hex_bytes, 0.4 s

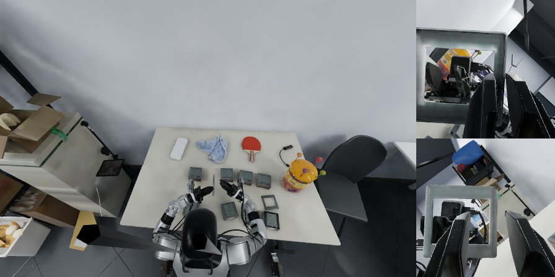R 76 841 401, -80 -45 40, 4 62 78, 29. L 20 801 347, 90 -36 26, -3 -63 -77, 9. Camera 1033, 0 76 65, 100 0 0

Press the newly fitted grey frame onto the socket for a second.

8077FD803805809800A5F8058008057EA80C80FF0D
